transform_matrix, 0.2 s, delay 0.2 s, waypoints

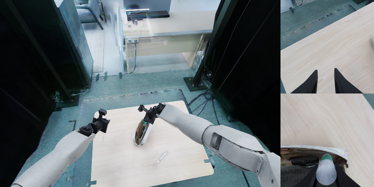R 640 17 136, 19 44 -88, 91 -41 -1, 24. L 594 278 194, 70 -30 -65, -40 -92 0, 24. Base. Camera 159 61 1036, 62 0 -78, 0 -100 1
right matrix: 0.365 0.911 0.191 0.640 0.800 -0.412 0.435 0.017 0.476 -0.006 -0.880 0.136; gripper: 0.024
left matrix: 0.595 -0.402 0.696 0.594 -0.263 -0.915 -0.304 0.278 0.759 -0.002 -0.651 0.194; gripper: 0.024
base: 0.000 0.000 0.000

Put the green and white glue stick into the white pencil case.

right matrix: 0.370 0.908 0.196 0.646 0.799 -0.419 0.431 0.013 0.473 -0.003 -0.881 0.122; gripper: 0.018
left matrix: 0.594 -0.400 0.698 0.595 -0.266 -0.917 -0.298 0.279 0.759 -0.008 -0.651 0.194
